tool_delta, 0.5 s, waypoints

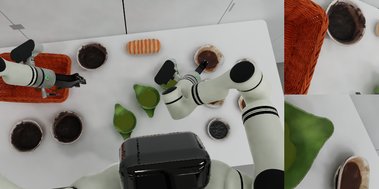R 233 943 318, 44 70 56, 44 -71 55, 22. L -215 852 227, 46 88 14, 84 -48 25, 22. Camera 1032, 0 98 21, 100 0 0

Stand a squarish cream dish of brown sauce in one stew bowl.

R502470533498498500500 L500500500500500500501
